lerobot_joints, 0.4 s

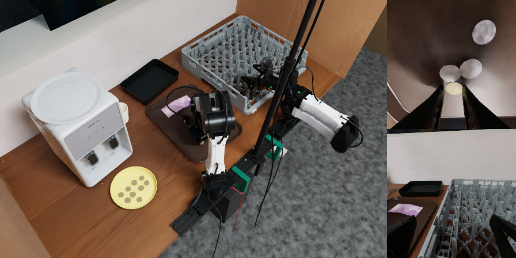R joints -1 1 1 -5 -8 1, 242 -233 188, 99 11 -8, 11 -99 -2, 93. L joints -35 98 49 -42 2 -26, 212 101 18, -2 -1 -100, -15 -99 1, 23. Camera -302 672 1134, 42 -42 -80, -70 -71 1
{"right_j1.pos": -0.8, "right_j2.pos": 1.0, "right_j3.pos": 0.9, "right_j4.pos": -4.6, "right_j5.pos": -7.9, "right_j6.pos": 1.0, "right_grip.pos": 100, "left_j1.pos": -35.4, "left_j2.pos": 97.8, "left_j3.pos": 48.6, "left_j4.pos": -42.4, "left_j5.pos": 1.9, "left_j6.pos": -25.7, "left_grip.pos": 25}

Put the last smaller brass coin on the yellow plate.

{"right_j1.pos": -0.8, "right_j2.pos": 1.0, "right_j3.pos": 0.9, "right_j4.pos": -4.6, "right_j5.pos": -7.9, "right_j6.pos": 1.0, "right_grip.pos": 100, "left_j1.pos": -35.0, "left_j2.pos": 91.9, "left_j3.pos": 48.4, "left_j4.pos": -43.2, "left_j5.pos": 1.3, "left_j6.pos": -25.4, "left_grip.pos": 20}
